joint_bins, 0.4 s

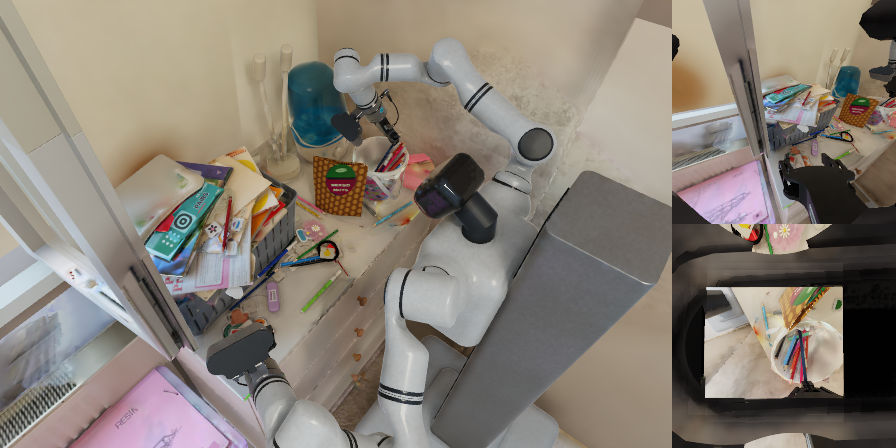R joints 101 74 -159 -45 -79 -113 141, 356 -271 185, -16 -47 -87, 94 -33 0, 5. L joints 23 -80 19 103 72 105 -146, 237 414 234, 74 -32 -60, -40 -92 -1, 66. Camera -132 602 1049, 39 -49 -78, -78 -62 0

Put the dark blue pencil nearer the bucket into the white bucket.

129 142 124 140 125 129 128 0 128 128 128 128 128 128 128 255
